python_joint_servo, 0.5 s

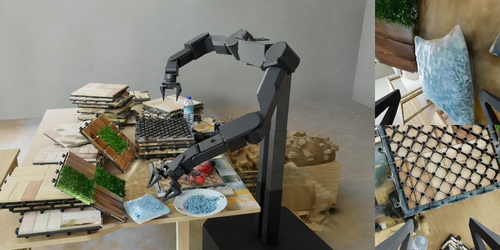R joints -54 80 75 -96 -63 42 39, 342 -378 249, 19 37 -91, 88 -47 0, 72. L joints 43 -27 -62 47 -19 -13 -20, 615 295 58, 76 7 -65, -65 -6 -76, 99. Camera 984 1687 878, -32 -88 -34, -94 34 0
right.servo_j([-0.941, 1.400, 1.304, -1.681, -1.103, 0.734, 0.674])
right.gripper.move(0.072)
left.servo_j([0.748, -0.478, -1.075, 0.817, -0.325, -0.220, -0.350])
left.gripper.move(0.099)

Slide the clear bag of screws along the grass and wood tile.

left.servo_j([0.749, -0.440, -1.084, 0.753, -0.336, -0.201, -0.322])
left.gripper.move(0.100)
